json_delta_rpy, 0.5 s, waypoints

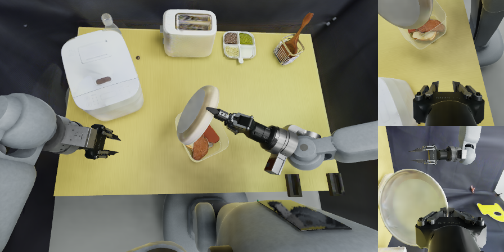R 325 110 338, 39 91 12, -9 -10 99, 6. L 251 381 209, 4 -30 -95, -98 16 -9, 35. Camera 147 197 846, 26 -6 -96, -2 -100 6

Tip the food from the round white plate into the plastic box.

{"right": {"position": {"x": 21.3, "y": -52.9, "z": 7.1}, "rotation": {"roll": -15.3, "pitch": 6.1, "yaw": 1.7}, "grip": 0.00}, "left": {"position": {"x": 0.2, "y": 0.0, "z": -0.2}, "rotation": {"roll": 0.0, "pitch": 0.0, "yaw": -0.1}, "grip": 0.35}}
